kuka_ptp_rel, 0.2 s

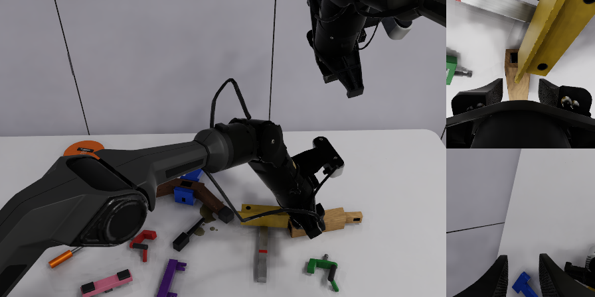R joints 21 98 -93 -22 62 106, 438 -215 269, 51 -13 -85, -85 -21 -48, 25. L joints -50 152 -132 -19 47 43, 357 -200 29, 9 -50 -86, 99 15 2, 45. Camera -181 -3 618, 78 -6 -62, -8 -100 0

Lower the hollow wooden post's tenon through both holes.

R: GRIP(25.1)
L: PTP_REL {A1 0.04, A2 -0.08, A3 0.21, A4 -0.05, A5 -0.12, A6 0.09}
L: GRIP(45.0)
